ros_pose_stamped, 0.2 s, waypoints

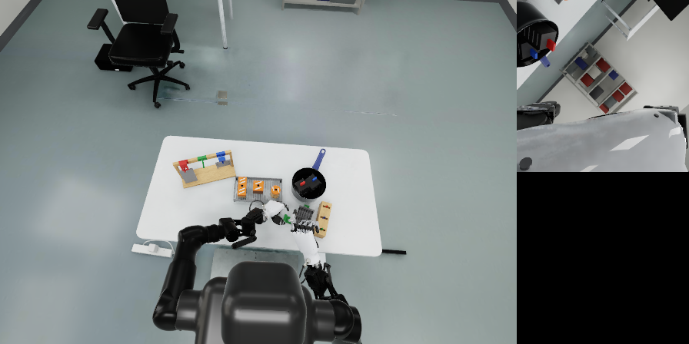R 326 -152 268, 96 13 -27, 10 71 70, 82, tips -50 84 194, -51 196 179, -63 128 153, -84 130 144, -104 131 134. L 394 -121 -12, -23 -77 -59, 96 -28 1, 58, tips 39 113 194, 41 192 191, 56 130 159, 76 134 150, 96 137 141. Camera 67 10 1147, 43 2 -90, 7 -100 2
right_pose: {position: {x: 0.3265, y: -0.1521, z: 0.2680}, orientation: {x: 0.266, y: 0.750, z: 0.276, w: 0.540}}
right_gripper: {position: 0.0823}
right_thumb: {thumb_x: -0.0504, thumb_y: 0.0845, thumb_z: 0.1939}
right_index: {index_x: -0.0510, index_y: 0.1959, index_z: 0.1791}
right_middle: {middle_x: -0.0635, middle_y: 0.1282, middle_z: 0.1525}
right_ring: {ring_x: -0.0839, ring_y: 0.1304, ring_z: 0.1441}
right_little: {little_x: -0.1035, little_y: 0.1309, little_z: 0.1338}
left_pose: {position: {x: 0.3939, y: -0.1213, z: -0.0120}, orientation: {x: 0.715, y: 0.533, z: -0.361, w: 0.273}}
left_gripper: {position: 0.0577}
left_thumb: {thumb_x: 0.0387, thumb_y: 0.1128, thumb_z: 0.1939}
left_index: {index_x: 0.0409, index_y: 0.1924, index_z: 0.1912}
left_middle: {middle_x: 0.0556, middle_y: 0.1304, middle_z: 0.1589}
left_ring: {ring_x: 0.0757, ring_y: 0.1344, ring_z: 0.1500}
left_little: {little_x: 0.0955, little_y: 0.1373, little_z: 0.1407}

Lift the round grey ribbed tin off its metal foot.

right_gripper: {position: 0.0796}
right_thumb: {thumb_x: -0.0503, thumb_y: 0.0841, thumb_z: 0.1938}
right_index: {index_x: -0.0509, index_y: 0.1960, index_z: 0.1789}
left_pose: {position: {x: 0.3934, y: -0.1207, z: -0.0180}, orientation: {x: 0.715, y: 0.534, z: -0.361, w: 0.273}}
left_gripper: {position: 0.0551}
left_thumb: {thumb_x: 0.0387, thumb_y: 0.1126, thumb_z: 0.1939}
left_index: {index_x: 0.0409, index_y: 0.1925, index_z: 0.1911}
